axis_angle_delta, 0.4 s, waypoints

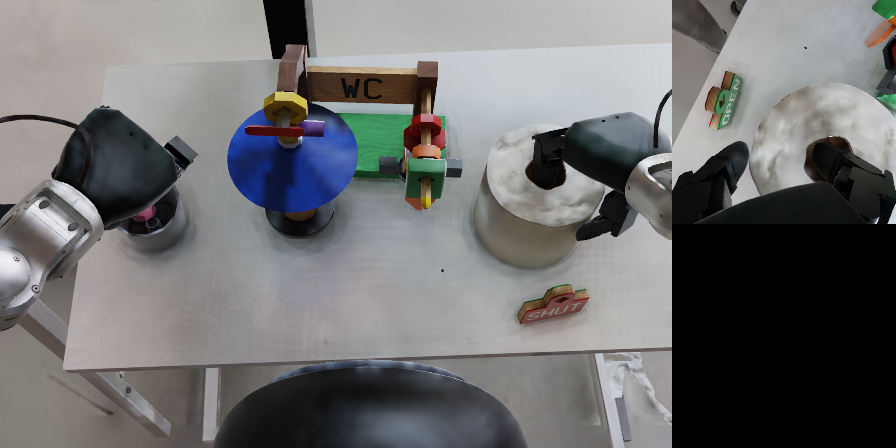R 360 -199 91, -12 23 -96, 86 50 1, 52, tips -16 53 133, -18 115 130, -50 44 61. L 331 211 162, 14 12 -98, 69 -72 1, 39, tips 29 62 122, 32 109 128, 53 42 46. Camera -8 5 766, 46 3 -89, 1 -100 -3

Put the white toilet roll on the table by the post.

right position: 0.0 -0.2 -0.1; rotation: -0.44 0.07 -0.89 0.6; gripper: 0.0; thumb: 0.1 0.6 0.0; index: 0.1 -0.4 0.0; middle: 0.0 0.0 0.0
left gripper: 4.5; thumb: 0.0 0.0 0.0; index: 0.0 -0.1 0.0
